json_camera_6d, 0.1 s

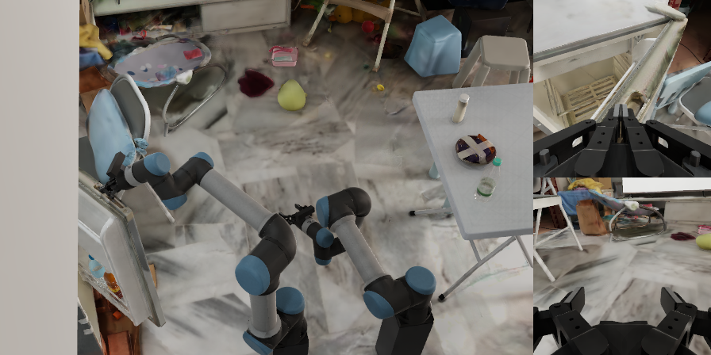R 102 153 3111, -55 -41 73, 82 -40 40, 85. L -556 39 2274, -75 29 59, 21 -75 63, 1. Camera 2800, 0 -65 -76
{"right": {"position": [0.102, 0.153, 3.111], "rotation": [-0.128, -0.820, -0.557, 0.824, -0.400, 0.401], "gripper": 0.085}, "left": {"position": [-0.556, 0.039, 2.274], "rotation": [-0.628, -0.594, -0.503, 0.205, -0.750, 0.629], "gripper": 0.001}}

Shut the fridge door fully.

{"right": {"position": [0.102, 0.153, 3.111], "rotation": [-0.128, -0.820, -0.557, 0.824, -0.401, 0.401], "gripper": 0.085}, "left": {"position": [-0.576, 0.055, 2.267], "rotation": [-0.637, -0.580, -0.508, 0.178, -0.751, 0.636], "gripper": 0.000}}
